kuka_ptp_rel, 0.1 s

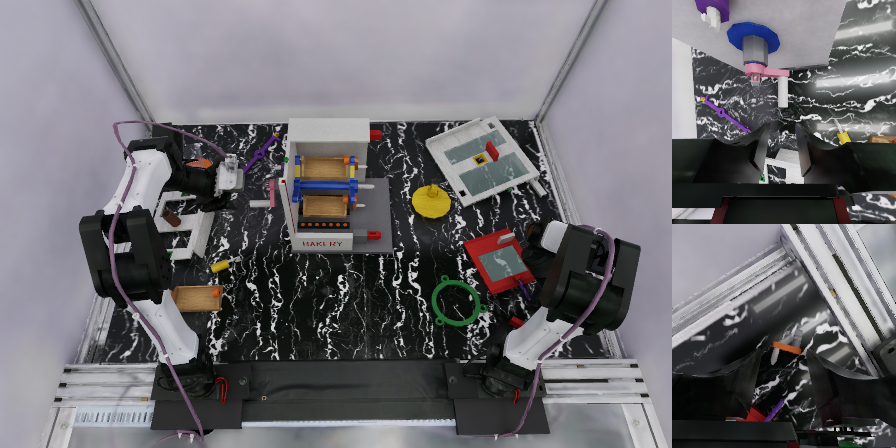R joints -24 96 43 -53 44 105, 145 -472 21, -44 -57 -69, -83 55 8, 65. L joints 7 105 86 -64 47 102, 383 258 146, 18 -72 -67, -96 2 -27, 39. Camera -183 11 959, 52 1 -86, 0 -100 -1

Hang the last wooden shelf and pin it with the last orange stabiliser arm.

R: GRIP(24.1)
L: GRIP(38.5)
